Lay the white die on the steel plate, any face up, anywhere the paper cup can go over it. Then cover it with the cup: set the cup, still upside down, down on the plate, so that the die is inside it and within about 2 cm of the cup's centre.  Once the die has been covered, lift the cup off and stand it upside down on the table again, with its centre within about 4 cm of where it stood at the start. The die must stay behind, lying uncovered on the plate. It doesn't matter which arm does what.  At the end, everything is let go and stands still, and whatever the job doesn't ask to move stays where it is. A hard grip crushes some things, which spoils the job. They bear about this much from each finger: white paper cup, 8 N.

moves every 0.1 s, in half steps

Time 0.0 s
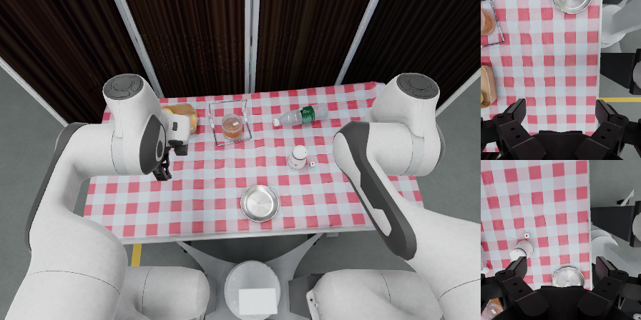C565 R575688333499600501497501400085e574606213 L450688334501600502501502400085e449606214

R498512508500500504461
R497524514500502508461
R494550530499502510464
R490572541499502514474
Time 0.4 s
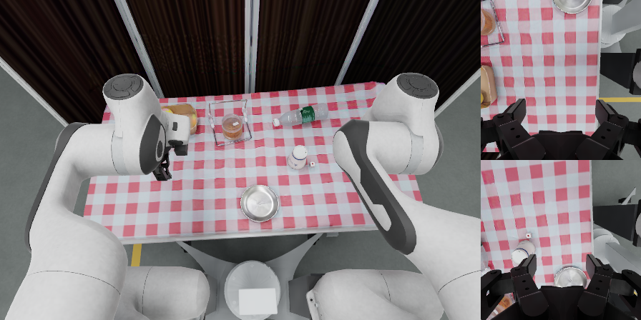C565 R575690335497600502496501400057e574605216 L450688334501600502501502400085e449606214

R490566533499502512484
R488576533497500512494
R486578537499500512500
R481586543499500512500
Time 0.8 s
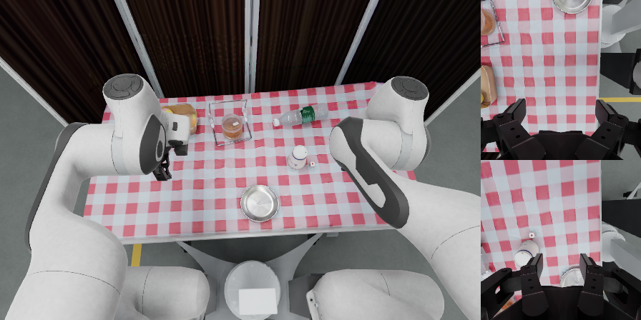C565 R575699340494600501494501400046e575601224 L450688334501600502501502400085e449606214

R481594545499500512500
R481598547499500512500
R481598549499500512500
R484574535499500510500
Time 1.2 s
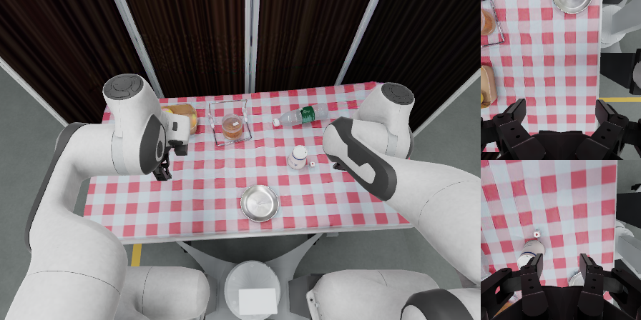C565 R573711347490599501493501400046e576598238 L450688334501600502501502400085e449606214

R486574535499498510500
R486574541499498510500
R485580549501500512500
R488564541499500510500
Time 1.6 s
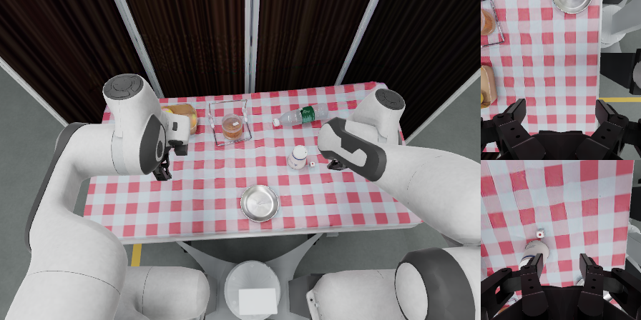C565 R572723352486599502493500400046e576598251 L450688334501600502501502400085e449606214

R488570541499500510500
R487576545499500510500
R487584549501500510500
R490568539500500508500
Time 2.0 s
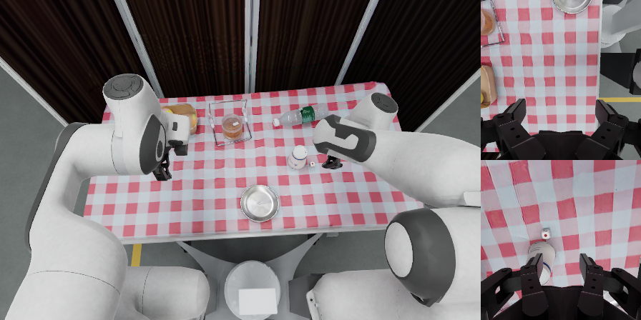C565 R571733357482598502492500400046e576599264 L450688334501600502501502400085e449606214

R492574540500500508500
R492570538500500508500
R492568538502500508500
R494556530502500506500
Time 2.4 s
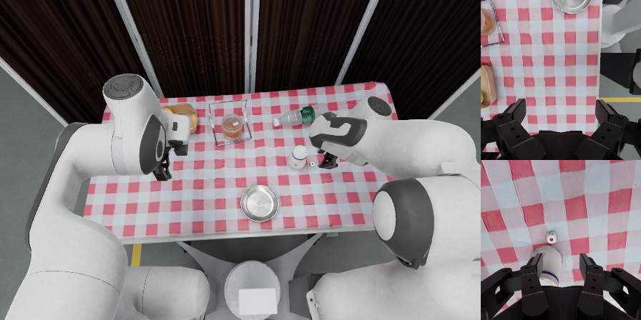C565 R570742362478598501491499400046e575602275 L450688334501600502501502400085e449606214

R492550526502500506500
R491544521502498506500
R491538519502498506500
R491534518502500506500
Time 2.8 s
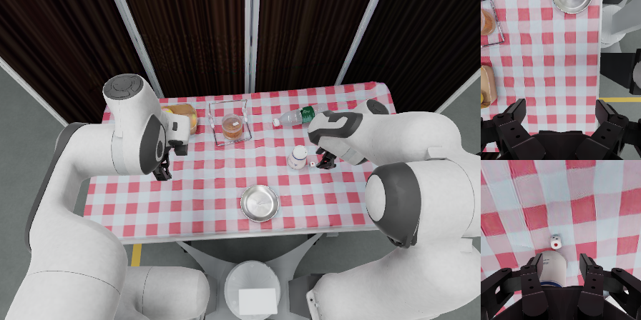C565 R570748364476597501491499400046e574604282 L450688334501600502501502400085e449606214

R491530516502500506500
R491524512
R493522510504500504500
R493522510504500506500
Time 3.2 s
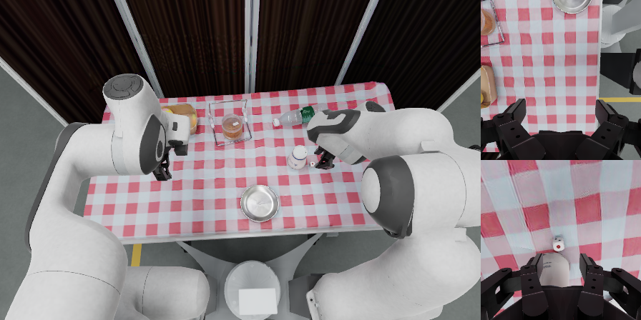C565 R569751365474597501490499400046e574606286 L450688334501600502501502400085e449606214

R496522508504500508500
R498522508504500508500
R498516506
R498512506
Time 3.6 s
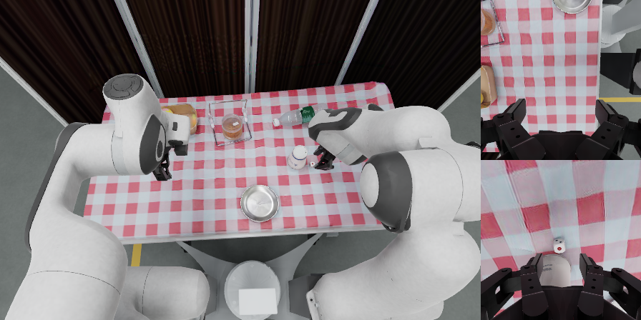C565 R569753365471596502490499401046e574607288 L450688334501600502501502400085e449606214

R496508506
R496504506
R496504504
R496504504
R496504504
R496504504
R498504504
R498504504
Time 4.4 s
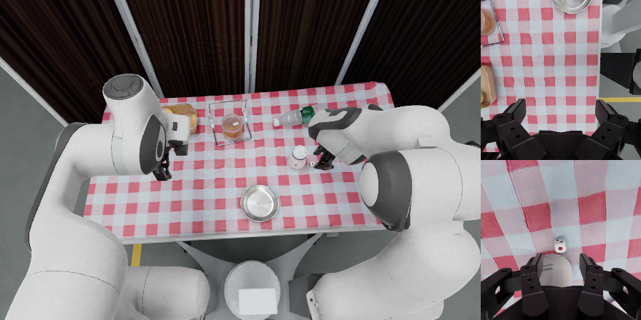C565 R569753366471596502490499400046e574607288 L450688334501600502501502400085e449606214

R498504502
R498504502
R498504502
R498504502
R498504502
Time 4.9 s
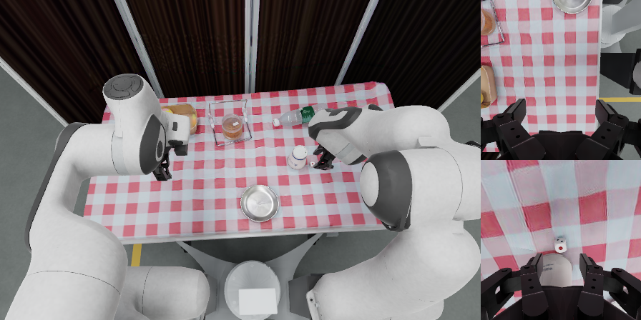C565 R569753366470596503490500400046e575607288 L450688334501600502501502400085e449606214

R500504502
hold
hold
hold
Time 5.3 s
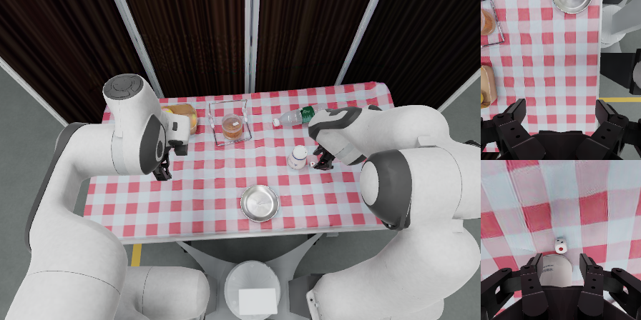C565 R569754366470595503490500400046e575607289 L450688334501600502501502400085e449606214

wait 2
R498512500
R496524500
R496534498
R496538498
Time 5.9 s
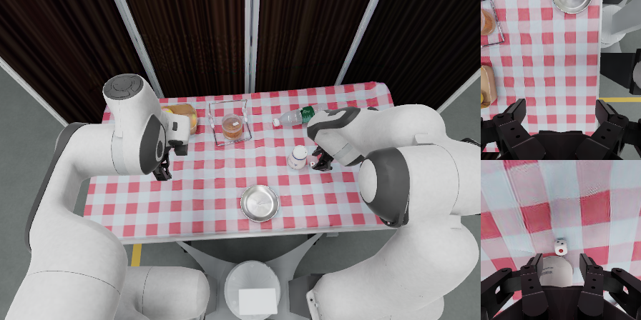C565 R568757366470595503490500400046e575609291 L450688334501600502501502400085e449606214

R498536500
R500530502
R500526504
R502522504
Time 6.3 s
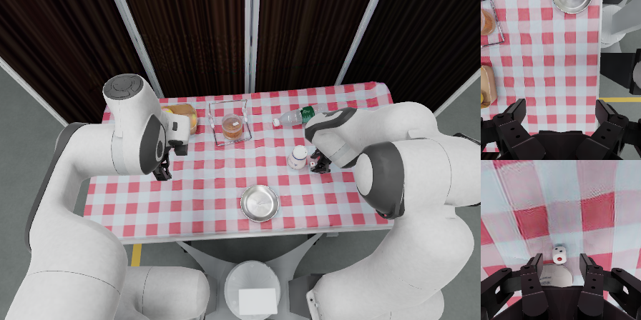C565 R568761365470595503490500400046e575611294 L450688334501600502501502400085e449606214

R502516502
R502516502
R500516502
R500512502
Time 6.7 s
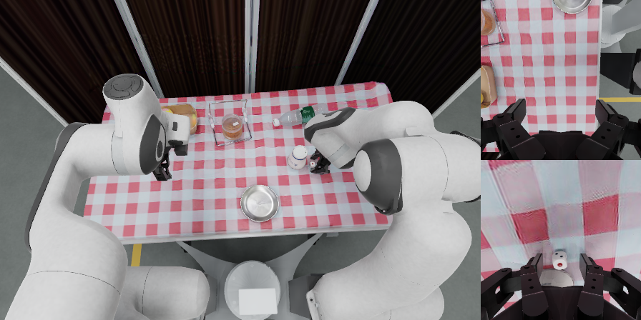C565 R568764365470595503490500400046e575612296 L450688334501600502501502400085e449606214

R500508502
hold
hold
hold
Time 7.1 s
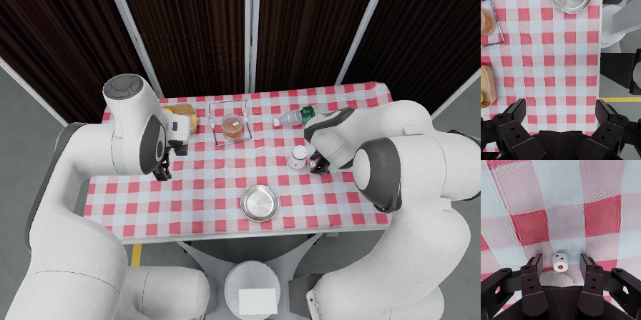C565 R568764366470595503490500400046e575613297 L450688334501600502501502400085e449606214

hold
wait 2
R500500498498500500460
R500500498498500500460
R500500498500500500460
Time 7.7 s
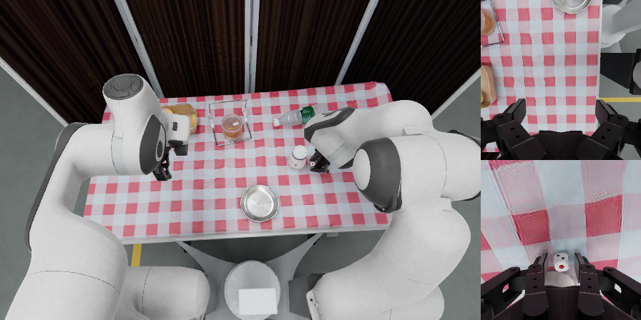C565 R568764366470595503490500400028e575613297 L450688334501600502501502400085e449606214

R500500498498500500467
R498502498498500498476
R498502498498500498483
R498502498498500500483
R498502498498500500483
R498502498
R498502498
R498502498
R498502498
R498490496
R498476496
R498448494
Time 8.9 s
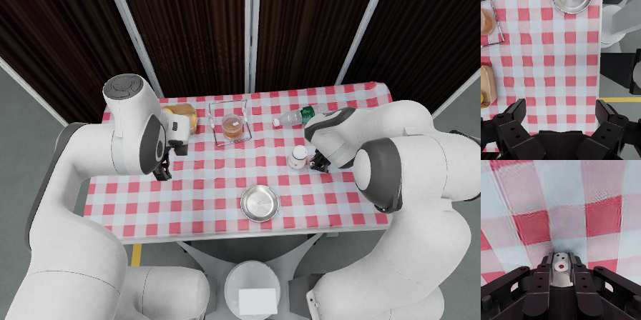C565 R568764366470595503490500400017e575612296 L450688334501600502501502400085e449606214

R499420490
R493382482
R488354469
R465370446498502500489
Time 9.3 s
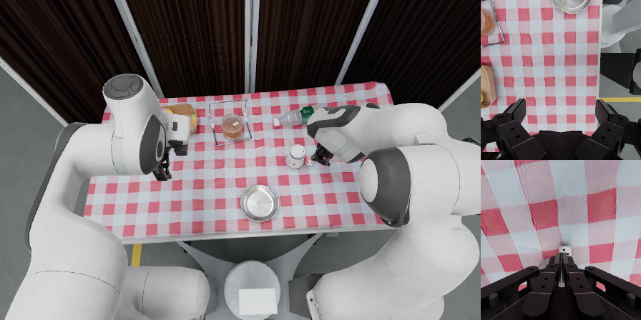C565 R568754368470595503491501400002e575608290 L450688334501600502501502400085e449606214

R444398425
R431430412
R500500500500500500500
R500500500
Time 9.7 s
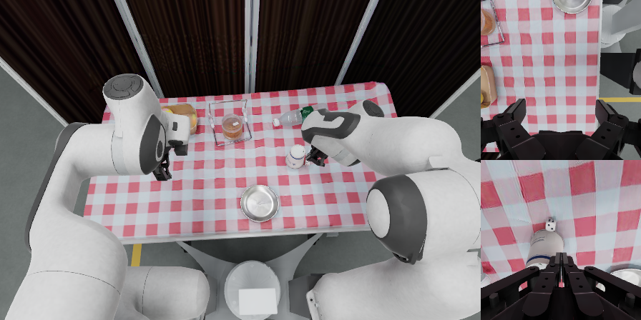C565 R560743363470595504491502400001e573602278 L450688334501600502501502400085e449606214

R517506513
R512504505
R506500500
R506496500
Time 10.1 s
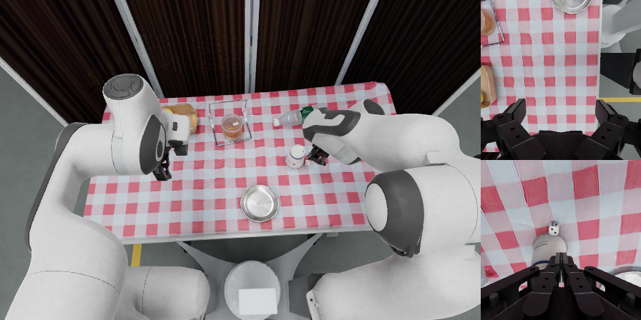C565 R561744364470595504490501401001e573603279 L450688334501600502501502400085e449606214

R506496500
R514506503500502500540
R524516505500502502540
R532530508500504502540
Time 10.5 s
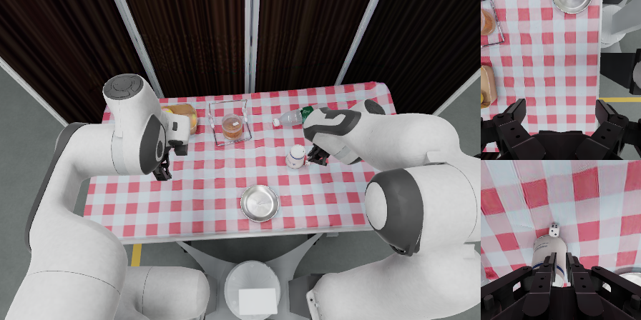C565 R563745365470595504489501401018e574604281 L450688334501600502501502400085e449606214

R537542512500506502533
R533552514500506502524
R527558516500506502515
R513560515500506502506
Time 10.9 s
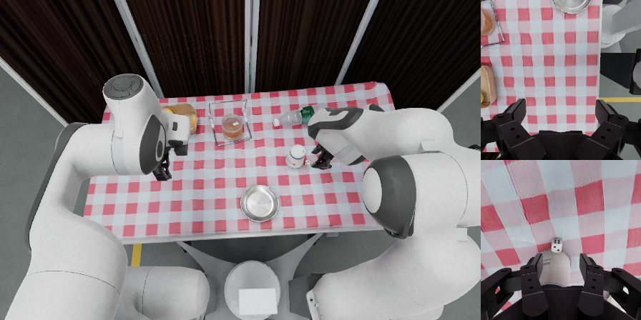C565 R567751365469595504487500401047e574606286 L450688334501600502501502400085e449606214

R503556514
R497540512
R491534512502502502500
R489526509502504504500
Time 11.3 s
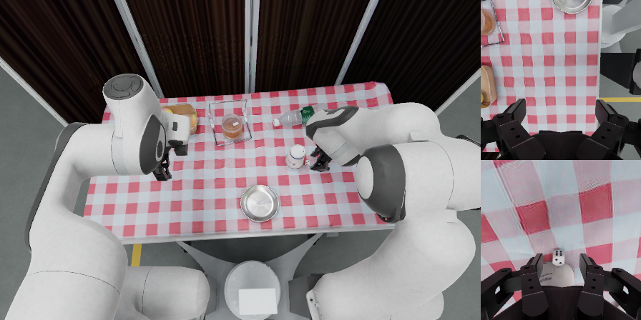C565 R567759366468595504484499401047e574610293 L450688334501600502501502400085e449606214

R489522509504504504500
R494520508
R494520508504504502500
R494518506
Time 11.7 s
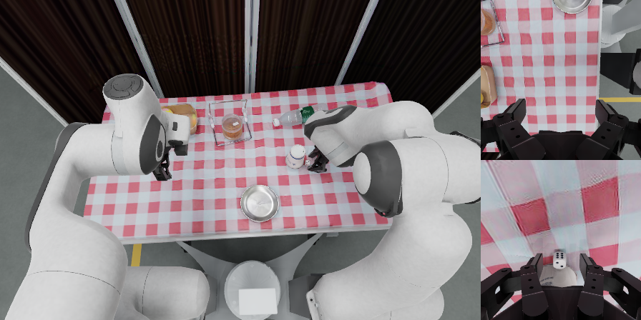C565 R565762367467594505483499402047e574612295 L450688334501600502501502400085e449606214

R494518506502506502500
R494518506502506502500
R498512506
R500506506
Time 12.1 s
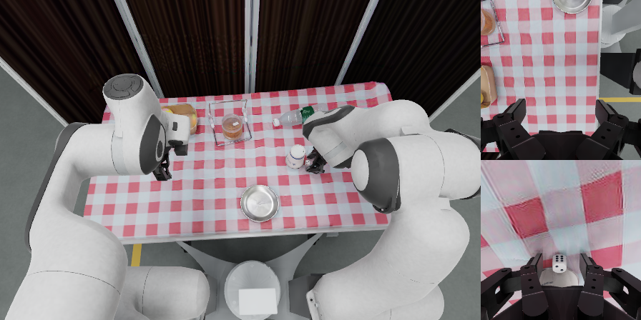C565 R565764367466594506480499402047e574613297 L450688334501600502501502400085e449606214

R500502506
R500498506
R500498504
R500498504
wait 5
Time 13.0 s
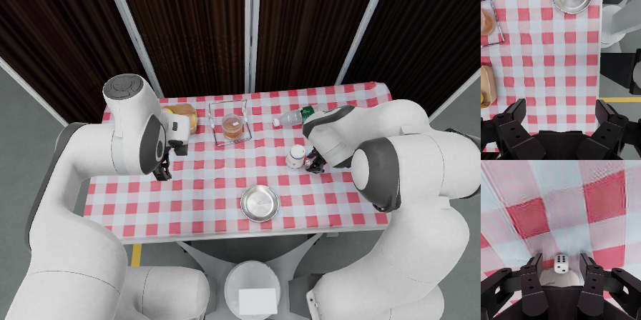C565 R564764368466594507480500402047e574613298 L450688334501600502501502400085e449606214

hold
hold
hold
R498500500
R496500500
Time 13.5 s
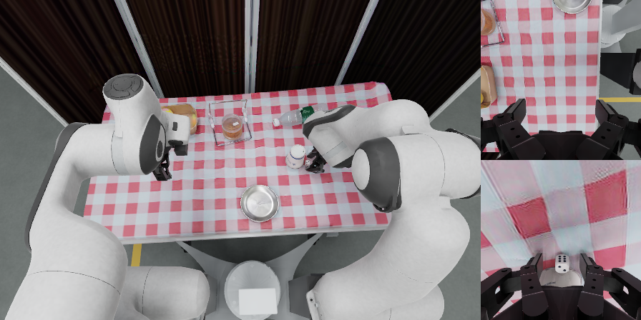C565 R564764368466594507480500402047e574613298 L450688334501600502501502400085e449606214

R496500500500500500460
R496500500500500500460
R502490496500500500460
R506478492500500500467
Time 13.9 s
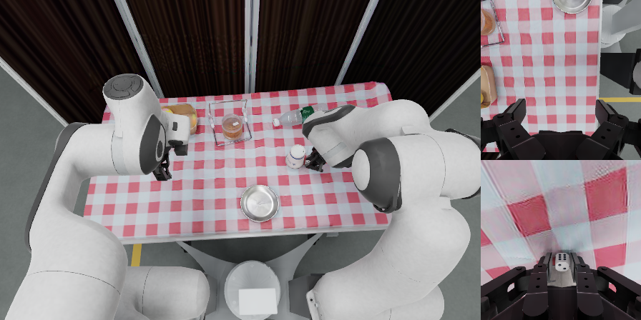C565 R564764368466594507480500402020e574613297 L450688334501600502501502400085e449606214

R500500500
R500500500500500500507
R500500500500500500507
R500500500500500500507
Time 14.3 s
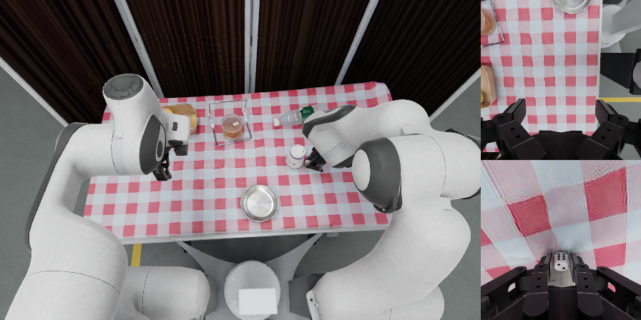C565 R564764368466594507480500402023e574613297 L450688334501600502501502400085e449606214

hold
hold
hold
R500500500500500500477
R500500500500500500477
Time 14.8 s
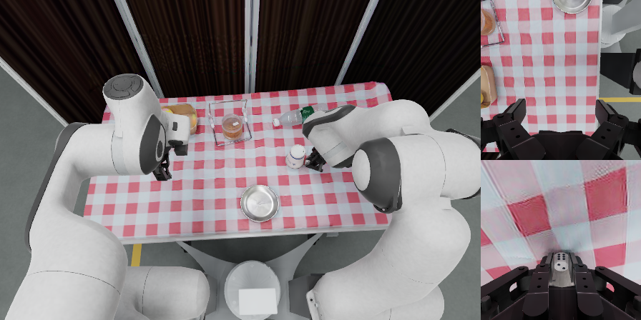C565 R564764368466594507480500402018e574613297 L450688334501600502501502400085e449606214

R500500500500500500481
R500500500500500500484
R500500500500500500484
R500500500500500500484
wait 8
R504490496
R508480492
R515458485
R521438477
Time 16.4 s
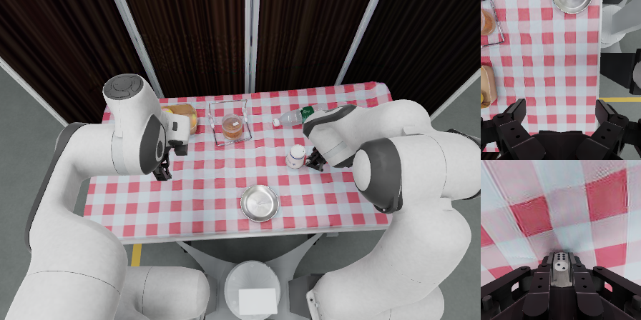C565 R565763368466594508479501402016e575613297 L450688334501600502501502400085e449606214

R517422447
R511414416
R492428389494500502490
R479444375492500502490
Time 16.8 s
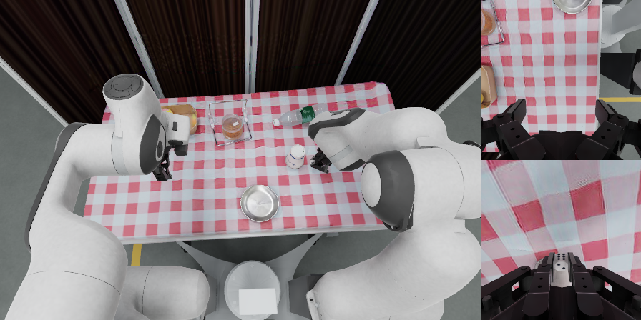C565 R567755362467594510480503402016e575607287 L450688334501600502501502400085e449606214

R469460372492500502490
R451470377494500502490
R437476386
R432478398
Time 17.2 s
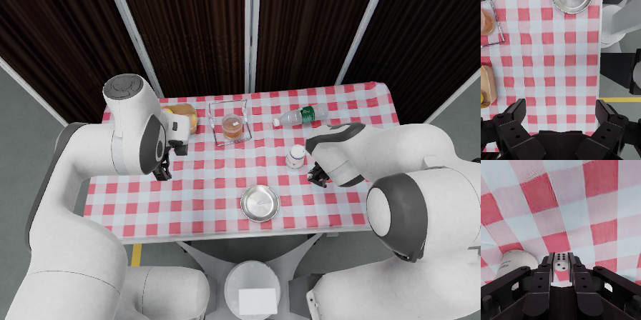C565 R562753349466594507480500402016e574603278 L450688334501600502501502400085e449606214

R425480413
R420482423
R418482433
R413484443
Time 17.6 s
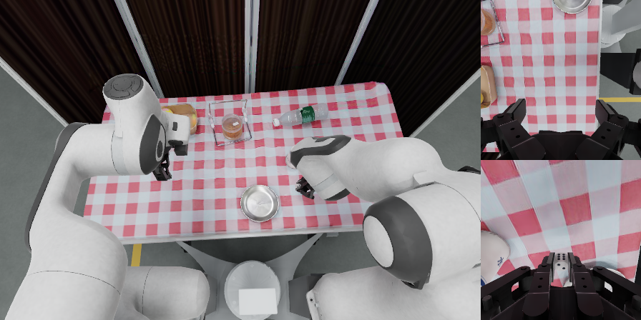C565 R551752339465594506481500402016e570601272 L450688334501600502501502400085e449606214

R409484451
R410484457
R406486460
R406486462
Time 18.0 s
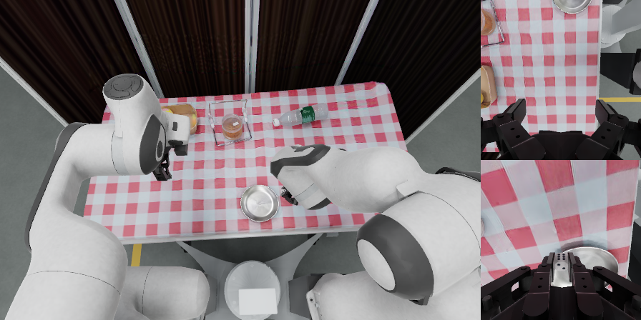C565 R536752333466594507482500402016e566600269 L450688334501600502501502400085e449606214

R408488467
R410500471
R415510477
R425520482
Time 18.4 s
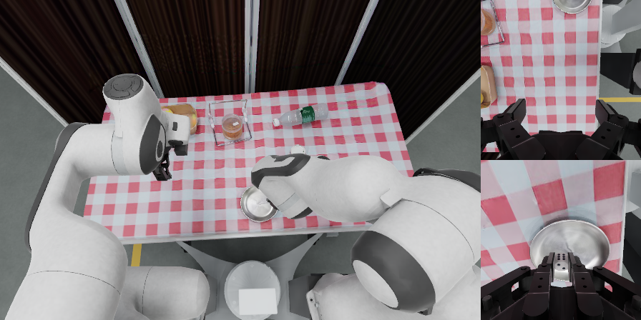C565 R523752329466594508481501402016e562601268 L450688334501600502501502400085e449606214

R447522489
R464530496
R480536501
R486536503
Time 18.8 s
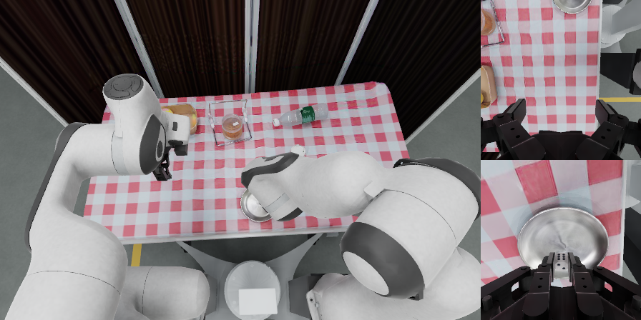C565 R518755327466594507480500402016e559603273 L450688334501600502501502400085e449606214

R488536501
R488530501
R488522503
R488518503
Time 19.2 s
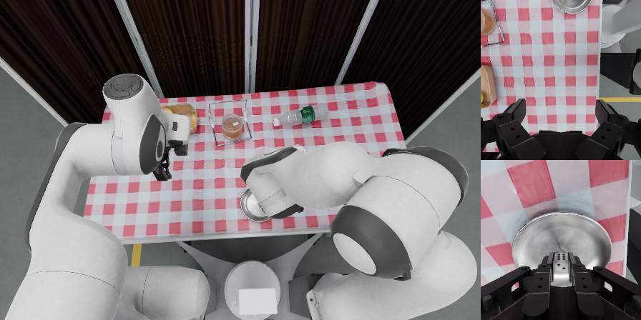C565 R518759327466594507479500402016e557605279 L450688334501600502501502400085e449606214

R490516503
R492518504
R492518504
R494512504
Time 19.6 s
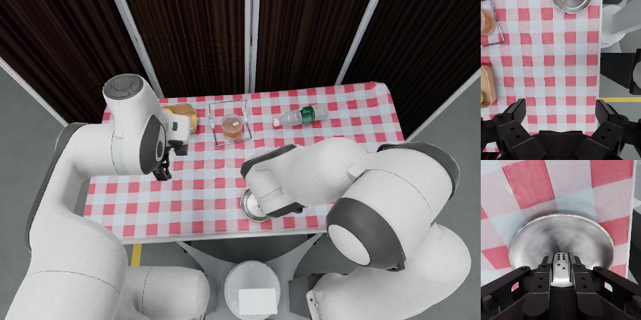C565 R518762327466594507480500402016e556606282 L450688334501600502501502400085e449606214

R494508506
R494502506
R496500506
R496498506
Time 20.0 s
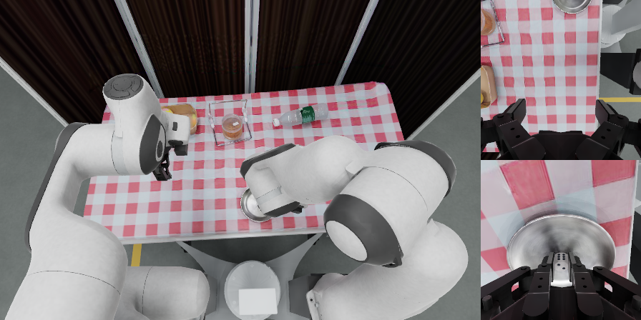C565 R517763327466594507480500402016e556607283 L450688334501600502501502400085e449606214

R496498506
R496498504
R496498504
R496500504
R496500504
R496498504
R496498504
R496498506
R496498506
R496498504
R496498504
R496498504
R496498504
R496498504
R496498504
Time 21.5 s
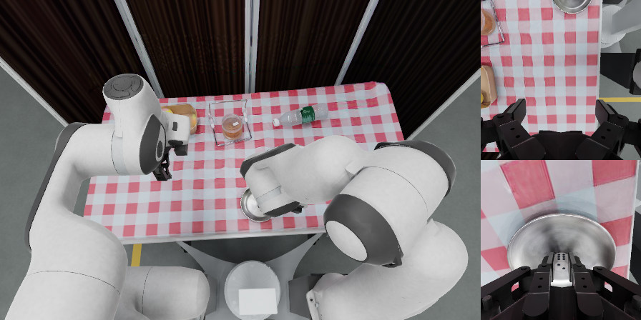C565 R517763327466594507480500402016e556607283 L450688334501600502501502400085e449606214

R498500504
hold
hold
hold
